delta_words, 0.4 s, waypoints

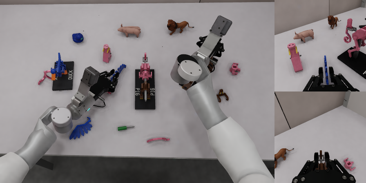R 260 697 504, 52 39 76, 82 1 -57, 15. L -91 812 436, 58 24 78, 81 0 -59, 15. Camera 848, -1 91 41, 100 1 0

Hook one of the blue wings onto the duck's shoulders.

R right 0 close 1 L right 6 away 7 tipaway 0 close 10
